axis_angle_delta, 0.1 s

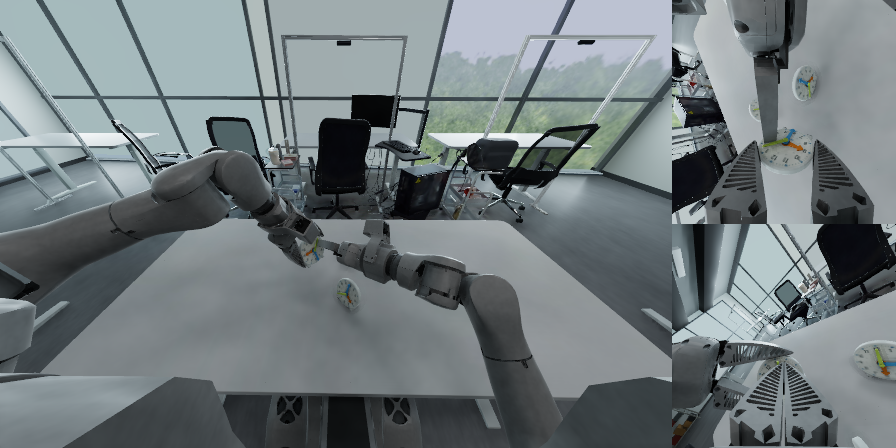R 322 72 182, 64 70 -32, 36 -64 -68, 0. L 318 104 164, 38 -29 -88, -75 46 -47, 99. Base. Camera -115 25 576, 81 0 -59, 0 -100 0

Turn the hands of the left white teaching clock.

right position: 0.0 0.1 0.5; rotation: -0.73 -0.55 -0.41 0.2
left rotation: 0.15 0.85 -0.50 0.1; gripper: 6.8
base: 0.0 0.0 0.0
